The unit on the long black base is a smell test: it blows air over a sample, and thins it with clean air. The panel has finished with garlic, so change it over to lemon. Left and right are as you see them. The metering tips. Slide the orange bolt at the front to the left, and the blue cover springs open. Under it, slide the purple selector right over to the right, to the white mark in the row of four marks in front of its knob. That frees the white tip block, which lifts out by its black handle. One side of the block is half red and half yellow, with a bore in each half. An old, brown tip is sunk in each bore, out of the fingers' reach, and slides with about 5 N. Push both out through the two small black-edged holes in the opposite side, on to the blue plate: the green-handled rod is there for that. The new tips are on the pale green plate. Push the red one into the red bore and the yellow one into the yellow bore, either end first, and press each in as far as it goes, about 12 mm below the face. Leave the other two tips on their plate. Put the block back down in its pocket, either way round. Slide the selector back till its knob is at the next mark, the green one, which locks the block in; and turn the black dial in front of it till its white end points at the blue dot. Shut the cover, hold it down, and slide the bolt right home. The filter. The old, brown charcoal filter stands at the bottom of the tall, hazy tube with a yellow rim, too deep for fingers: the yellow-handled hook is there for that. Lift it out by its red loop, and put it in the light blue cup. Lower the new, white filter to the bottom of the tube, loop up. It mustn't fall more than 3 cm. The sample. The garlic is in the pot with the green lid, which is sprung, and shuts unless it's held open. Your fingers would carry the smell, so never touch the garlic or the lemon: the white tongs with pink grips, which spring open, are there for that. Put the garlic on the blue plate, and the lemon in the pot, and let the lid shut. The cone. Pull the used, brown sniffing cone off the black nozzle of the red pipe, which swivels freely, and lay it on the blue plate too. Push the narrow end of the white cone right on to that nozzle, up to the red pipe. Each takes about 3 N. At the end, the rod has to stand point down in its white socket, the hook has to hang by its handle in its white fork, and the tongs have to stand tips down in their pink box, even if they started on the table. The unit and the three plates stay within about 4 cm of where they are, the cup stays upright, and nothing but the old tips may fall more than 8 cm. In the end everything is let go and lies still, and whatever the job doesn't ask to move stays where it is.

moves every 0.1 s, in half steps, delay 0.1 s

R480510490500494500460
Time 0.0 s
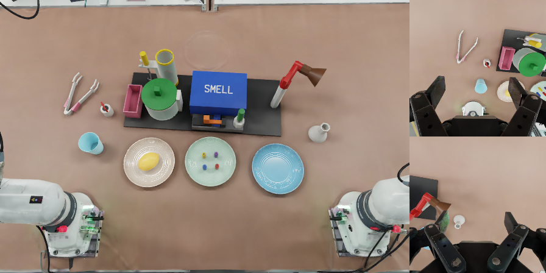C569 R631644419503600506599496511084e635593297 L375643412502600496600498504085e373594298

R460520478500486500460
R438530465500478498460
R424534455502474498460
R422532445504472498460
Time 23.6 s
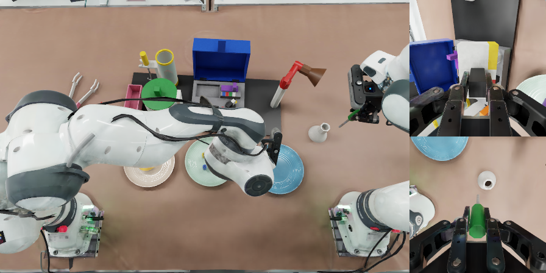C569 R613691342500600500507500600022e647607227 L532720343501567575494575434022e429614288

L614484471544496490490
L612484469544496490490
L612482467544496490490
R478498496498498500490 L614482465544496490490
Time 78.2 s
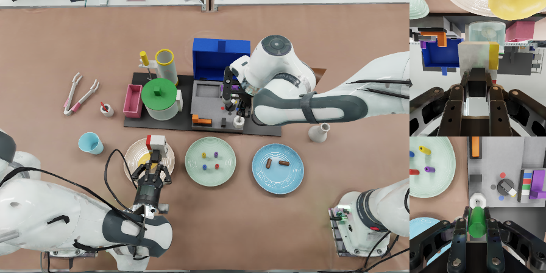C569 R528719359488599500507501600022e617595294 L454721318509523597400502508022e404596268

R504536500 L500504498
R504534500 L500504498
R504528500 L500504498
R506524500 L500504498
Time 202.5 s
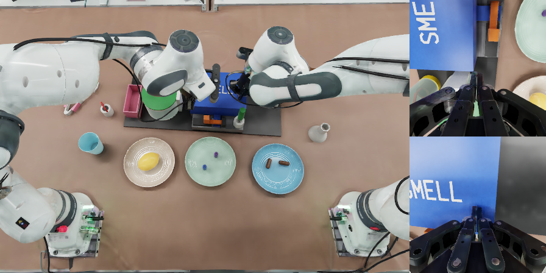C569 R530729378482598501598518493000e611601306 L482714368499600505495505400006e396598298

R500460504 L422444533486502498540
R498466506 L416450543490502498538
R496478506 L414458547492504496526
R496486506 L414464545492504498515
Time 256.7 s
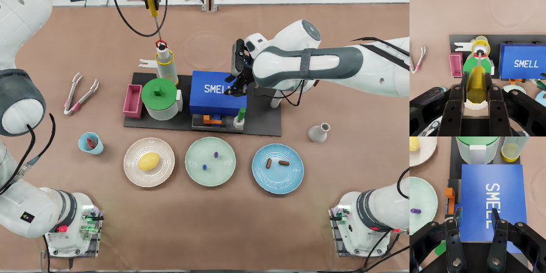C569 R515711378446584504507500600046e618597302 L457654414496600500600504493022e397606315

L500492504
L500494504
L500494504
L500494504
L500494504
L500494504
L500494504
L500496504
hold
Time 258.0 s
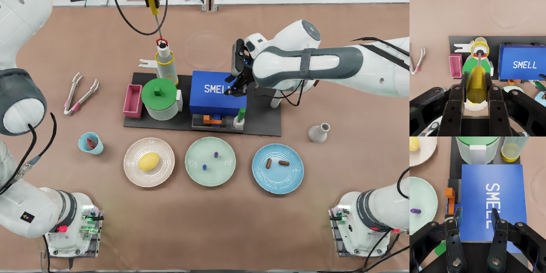C569 R515711378446584504507500600046e618597302 L458653415496600501600504493022e397607316

L496498498
L498498496
hold
hold
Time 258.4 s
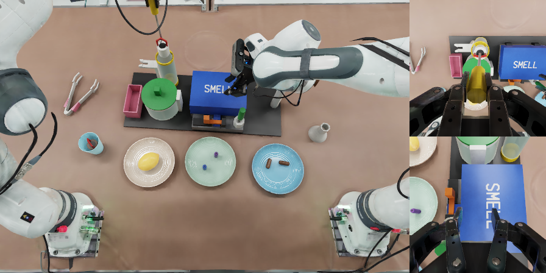C569 R515711378446584504507500600046e618597302 L457653415496600501600504493022e397607316

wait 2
L498506496
L498510494
L498516494
L496522494
L496528494
L496530494
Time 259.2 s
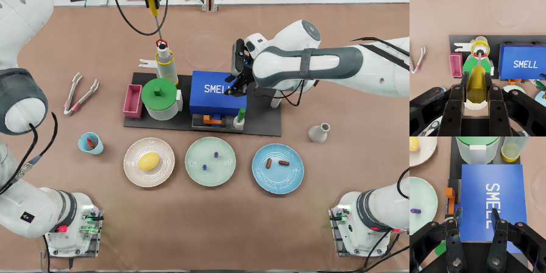C569 R515711378446584504507500600046e618597302 L457654414495600500600504493022e397607316

L498536496
L498542496
L496554494
L494564492
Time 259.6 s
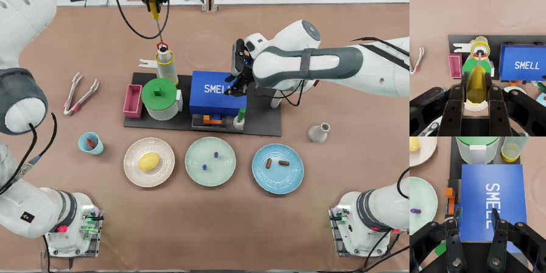C569 R515711378446584504507500600046e618597302 L458660415495600499600505493022e397607316

L492570490
L490572486
L488572484
L486570482
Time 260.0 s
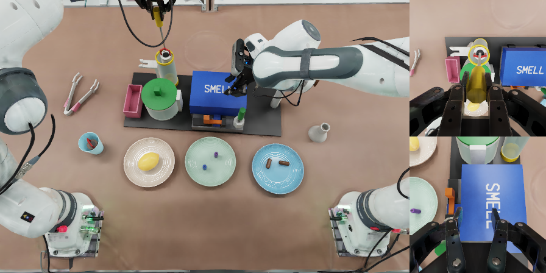C569 R515711378446584504507500600046e618597302 L459671416495600499600505493022e397607316

L486568480
L484566478
L484564478
L482564478
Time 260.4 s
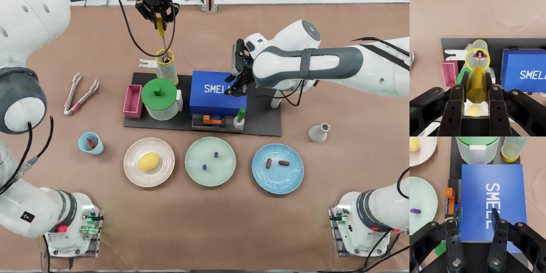C569 R515711378446584504507500600046e618597302 L459681416495600499600505493022e397607316

L482564478
L480564480
L480560480
L480556482
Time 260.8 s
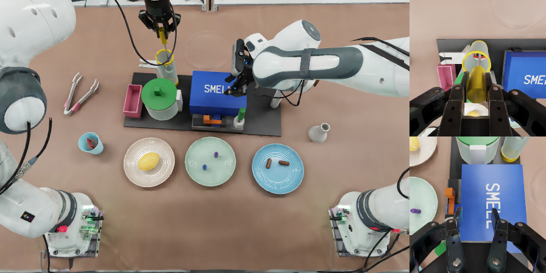C569 R515711378446584504507500600046e618597302 L459690416495600499600505492022e397607317

L482548484
L484540486
L484536488
L484534490
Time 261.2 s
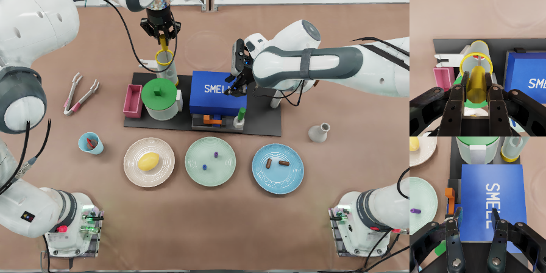C569 R515711378446584504507500600046e618597302 L459697415495600499600504492022e397607317

L484526490
L484526492
L484524494
L486526494
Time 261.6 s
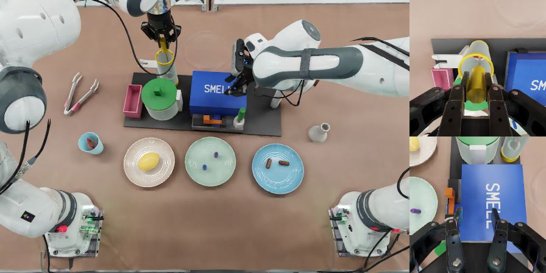C569 R515711378446584504507500600046e618597302 L459700414496600499600504492022e397607317

L486528494
L486530494
L486532494
L486526494
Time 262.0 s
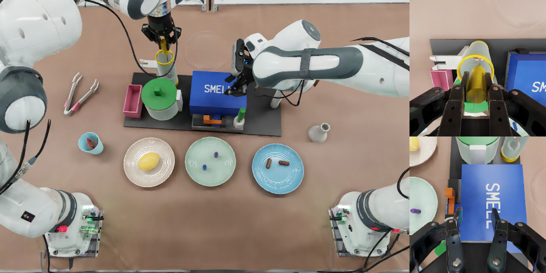C569 R515711378446584504507500600046e618597302 L459702414496600499600504492022e397607317

L486520494
L484514496
L484512496
L484510494
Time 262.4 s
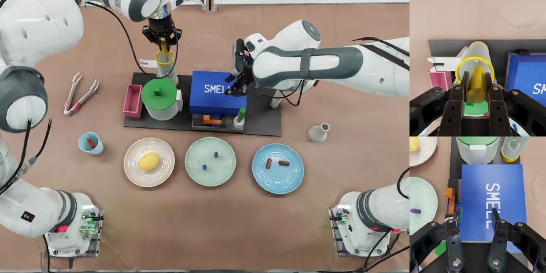C569 R515711378446584504507500600046e618597302 L459704415496600500600504493022e397608317

L486506492
L486506490
L488504490
L488500490
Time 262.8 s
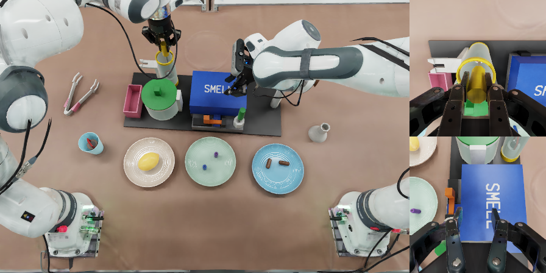C569 R515711378446584504507500600046e618597302 L458705415496600500600504493022e397608317

L490498490
L490498490
L490498490
L490498490
L490496490
L492496492
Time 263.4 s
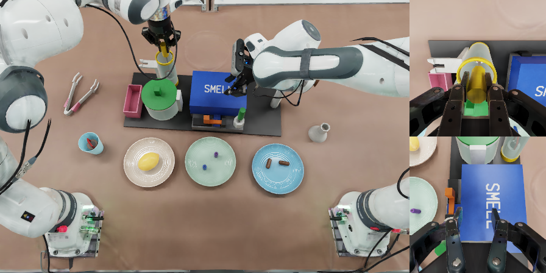C569 R515711378446584504507500600046e618597302 L458705414496600500600504493022e397607317

L494494494
L498496496
hold
hold
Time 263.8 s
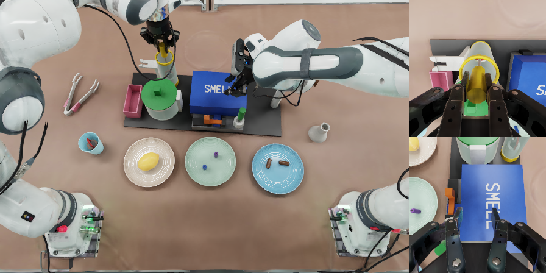C569 R515711378446584504507500600046e618597302 L457705414496600500600504493022e396606316

hold
L498500500500486500490
L498498500500474500490
L496498502500462500490
L496498502500454498490
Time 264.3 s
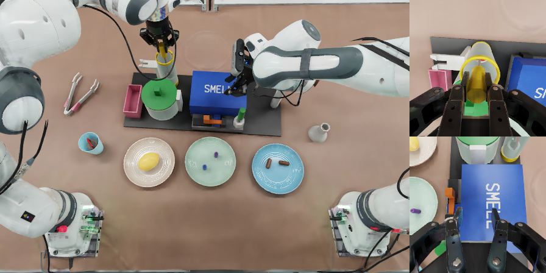C569 R515711378446584504507500600046e618597302 L456705414496600500600504504022e396606316

L498498502498450498490
L500498500498450498490
L502498498496450496490
L504498498496448496490
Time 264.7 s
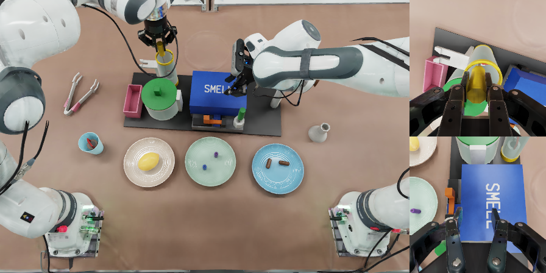C569 R515711378446584504507500600046e618597302 L454705415495600501595505532022e396606316

L506498496496448496490
L506498498496448496490
L506498498496448496490
L504498498494448496490
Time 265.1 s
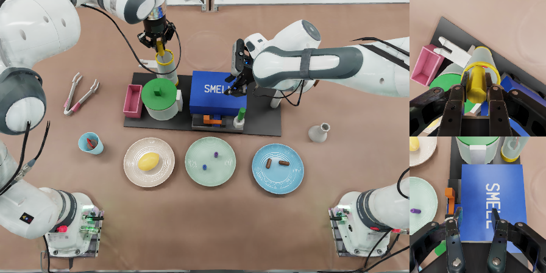C569 R515711378446584504507500600046e618597302 L454705416495600500583504556021e397606315

L504500498494448496490
L504500498494448496490
L506500500494448496490
L506500500494448498490
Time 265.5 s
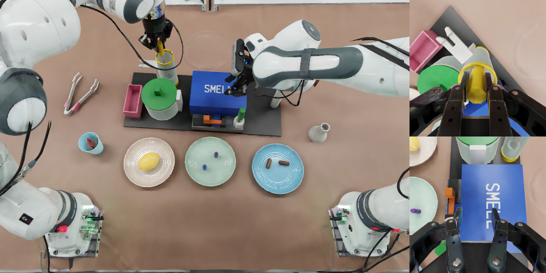C569 R515711378446584504507500600046e618597302 L454705416497600500565502576021e397606315

L506500500494448498490
L506500502494448498490
L506500502494448498490
L506500502494448498490
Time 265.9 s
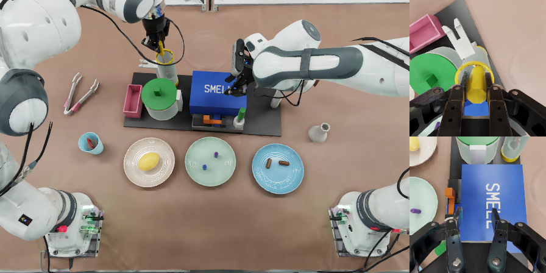C569 R515711378446584504507500600046e618597302 L454704416498600499542502591022e398606315

L506500502494448498490
L506500504494448498490
L506500504494452498490
L508500504494454498490
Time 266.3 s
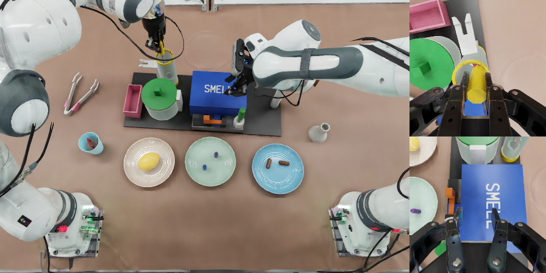C569 R515711378446584504507500600046e618597302 L454704416498600499520501598022e398606315

L508502502494470498490
L508502502494482498490
L508502502494492498490
L508502502494496498490
